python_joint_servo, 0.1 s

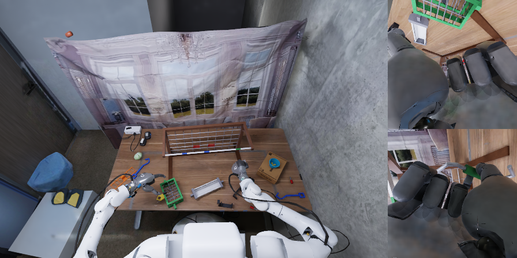R joints -61 -74 -22 -142 -84 -11 49, 494 -256 206, 46 -62 -64, -87 -44 -20, 12, tips -45 -156 227, -46 -176 230, -17 -147 130, 6 -146 128, 25 -145 122. L joints 101 66 -30 -105 1 -35 -21, 378 280 208, -7 -41 -91, 99 -15 0, 94, tips -92 114 217, -97 227 213, -37 148 124, -17 150 124, 3 154 118. Camera -89 39 1346, 63 2 -77, 0 -100 -3
right.servo_j([-1.060, -1.290, -0.383, -2.485, -1.470, -0.195, 0.851])
right.gripper.move(0.012)
right.move_thumb(-0.045, -0.156, 0.227)
right.move_index(-0.046, -0.176, 0.230)
right.move_middle(-0.017, -0.147, 0.130)
right.move_ring(0.006, -0.146, 0.128)
right.move_little(0.025, -0.145, 0.122)
left.servo_j([1.759, 1.149, -0.518, -1.835, 0.018, -0.612, -0.369])
left.gripper.move(0.094)
left.move_thumb(-0.092, 0.114, 0.217)
left.move_index(-0.097, 0.227, 0.213)
left.move_middle(-0.037, 0.148, 0.124)
left.move_ring(-0.017, 0.150, 0.124)
left.move_little(0.003, 0.154, 0.118)

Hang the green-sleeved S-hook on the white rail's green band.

right.servo_j([-1.062, -1.250, -0.394, -2.503, -1.672, -0.176, 0.918])
right.gripper.move(0.000)
